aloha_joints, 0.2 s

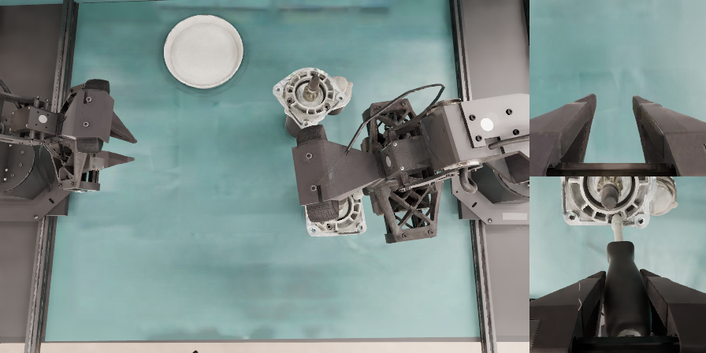R joints 12 -4 -3 1 97 4, -70 -141 290, 1 -1 -100, 99 14 1, 22. L joints -1 -44 56 2 43 -1, 2 220 172, 1 -57 -82, -100 1 -1, 24. Camera -164 13 799, 19 -2 -98, 1 -100 2
[-0.021, -0.760, 0.973, 0.031, 0.753, -0.024, 0.35, 0.212, -0.071, -0.059, 0.010, 1.699, 0.069, 0.31]

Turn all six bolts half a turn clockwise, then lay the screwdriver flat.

[-0.021, -0.760, 0.973, 0.031, 0.753, -0.024, 0.35, 0.209, -0.064, -0.056, 0.014, 1.699, 0.598, 0.00]
